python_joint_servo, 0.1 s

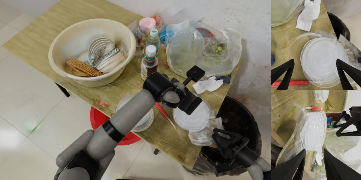R joints 44 39 27 -136 -53 -42 -19, 404 -176 75, 72 61 -34, 26 22 94, 35. L joints -27 14 -36 -104 41 72 -3, 524 -73 110, 25 -55 -80, -75 -64 20, 82. Torso joints 514. Base. Camera 234 99 708, 46 4 -89, 6 -100 -1
right.servo_j([0.769, 0.684, 0.479, -2.379, -0.933, -0.731, -0.323])
right.gripper.move(0.035)
left.servo_j([-0.474, 0.249, -0.631, -1.814, 0.723, 1.250, -0.047])
left.gripper.move(0.082)
torso.move(0.514)
base.move(0.000, 0.000, 0.000)

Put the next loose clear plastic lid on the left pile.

right.servo_j([0.768, 0.684, 0.479, -2.377, -0.933, -0.731, -0.325])
right.gripper.move(0.036)
left.servo_j([-0.474, 0.249, -0.631, -1.814, 0.723, 1.253, -0.047])
left.gripper.move(0.081)
